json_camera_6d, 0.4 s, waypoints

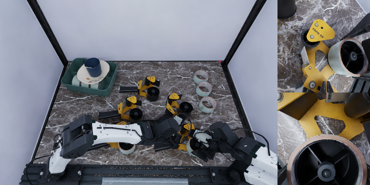R 284 258 799, -44 27 86, 55 -67 50, 85. L 190 218 789, 69 25 68, 60 31 -73, 2. Camera 860, -2 -57 -82
{"right": {"position": [0.284, 0.258, 0.799], "rotation": [-0.707, -0.693, -0.144, 0.555, -0.669, 0.495], "gripper": 0.085}, "left": {"position": [0.190, 0.218, 0.789], "rotation": [0.394, -0.917, -0.069, 0.604, 0.315, -0.732], "gripper": 0.002}}

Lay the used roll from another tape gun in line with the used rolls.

{"right": {"position": [0.284, 0.218, 0.741], "rotation": [-0.707, -0.692, -0.144, 0.556, -0.670, 0.492], "gripper": 0.068}, "left": {"position": [0.185, 0.225, 0.795], "rotation": [0.421, -0.906, -0.048, 0.616, 0.325, -0.717], "gripper": 0.002}}
